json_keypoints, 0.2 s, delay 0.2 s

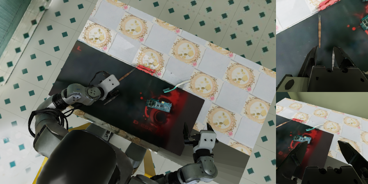R 242 -267 150, 73 34 -60, 42 -91 -1, 82. L 226 112 54, 46 -25 -85, -45 -89 1, 41. Camera 195 -27 840, 8 4 -100, 47 -88 0
{"right": {"points": [154.9, -307.5, 222.1, 220.9, -220.5, 151.0, 263.2, -313.0, 149.9]}, "left": {"points": [170.0, 141.3, 156.7, 211.6, 84.5, 54.8, 239.4, 139.2, 54.2]}}

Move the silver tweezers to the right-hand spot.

{"right": {"points": [154.9, -307.5, 222.2, 221.0, -220.5, 151.1, 263.2, -313.1, 149.9]}, "left": {"points": [189.3, 146.0, 152.9, 230.9, 89.7, 50.8, 258.1, 144.2, 50.0]}}
